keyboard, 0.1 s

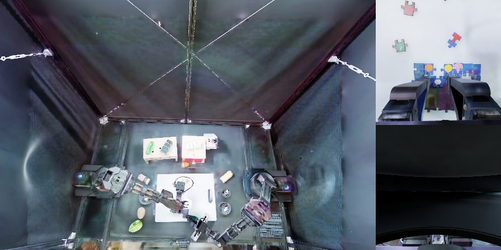R 43 1232 16, -77 34 54, -57 1 -82, 0. L -15 1224 91, 2 99 15, 99 0 -12, 22. Camera 1252, 3 90 44, 100 -4 0

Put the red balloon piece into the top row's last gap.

L> d5 r2 w5 e4 x1
